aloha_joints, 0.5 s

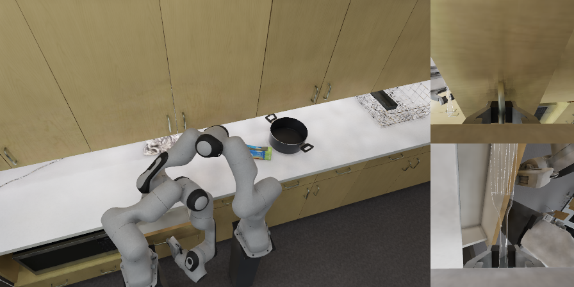R joints 20 45 40 -120 41 148 142, 209 231 50, -60 44 -67, -80 -25 55, 10. L joints -64 79 -23 -126 76 75 -70, 112 145 -115, 88 47 -5, -6 1 -100, 8. Camera -616 84 1541, 62 -18 -76, -28 -96 0
[-1.109, 1.373, -0.399, -2.204, 1.327, 1.312, -1.229, 0.10, 0.347, 0.789, 0.693, -2.094, 0.723, 2.580, 2.484, 0.13]

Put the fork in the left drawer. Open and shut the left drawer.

[-1.109, 1.373, -0.399, -2.204, 1.327, 1.312, -1.229, 0.00, 0.345, 0.779, 0.694, -2.100, 0.724, 2.575, 2.486, 0.00]
